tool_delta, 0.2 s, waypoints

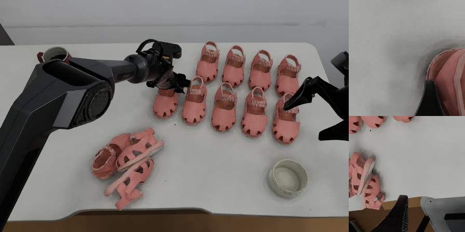R 273 486 285, -47 88 9, 78 46 -43, 96. L -17 667 519, 13 88 46, 97 -1 -25, 57. Camera 712, 0 86 52, 100 0 0

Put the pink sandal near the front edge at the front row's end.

R500500500500500500501 L501500508499502500515
